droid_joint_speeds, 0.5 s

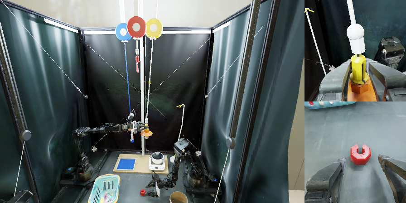R joints 25 24 57 28 -61 -4, -99 -69 31, 0 92 -38, 100 0 0, 57. L joints -2 -7 -3 62 16 -61, 43 -62 516, 23 -97 3, -97 -23 0, 20. Camera -999 -168 1026, 96 6 -28, 6 -100 1

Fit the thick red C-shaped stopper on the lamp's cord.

[-0.04, 0.12, -0.08, -0.05, -0.03, 0.02, 0.04, 0.00, 0.00, 0.00, 0.00, 0.00, 0.00, 1.00]
